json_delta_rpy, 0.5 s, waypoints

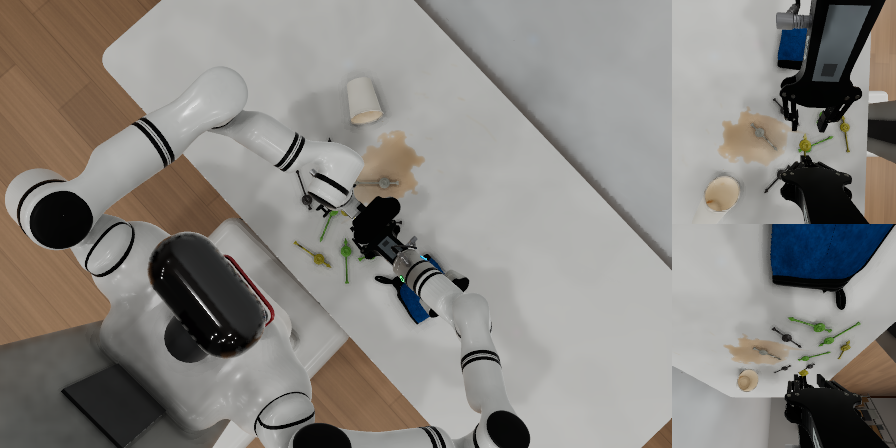R 291 -59 93, 3 73 -68, -100 5 0, 37. L 290 19 64, 0 0 -100, -100 2 0, 2. Camera 197 -74 1321, 5 5 -100, 69 -72 0

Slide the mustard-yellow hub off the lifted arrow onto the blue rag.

{"right": {"position": {"x": -0.6, "y": 41.3, "z": -24.4}, "rotation": {"roll": 0.2, "pitch": -0.1, "yaw": 0.9}}, "left": {"position": {"x": -0.7, "y": -0.9, "z": 0.1}, "rotation": {"roll": 0.1, "pitch": 0.0, "yaw": -0.5}, "grip": 0.00}}
